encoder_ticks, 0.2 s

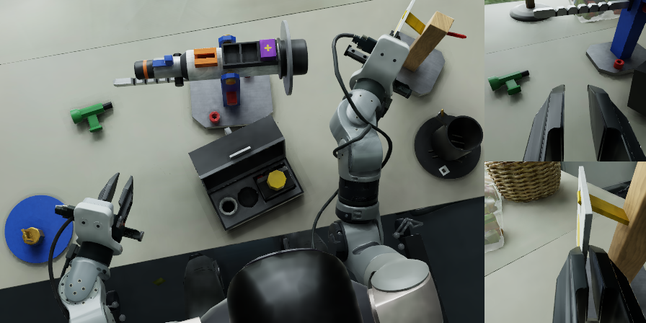R joints -31 2 -15 -10 3 44 -36, 388 -273 116, 74 -62 -25, -64 -77 1, 4. L joints 22 28 30 -43 -32 35 -35, 251 191 116, 87 -42 -25, -43 -90 0, 16. Camera 77 42 933, 20 -4 -98, -21 -98 0
1692,2068,1875,1929,2079,2552,1639,4,2298,2372,2386,1556,1680,2450,1655,16

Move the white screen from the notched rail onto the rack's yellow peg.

1713,2060,1864,1914,2088,2548,1656,0,2298,2372,2386,1556,1680,2450,1655,17
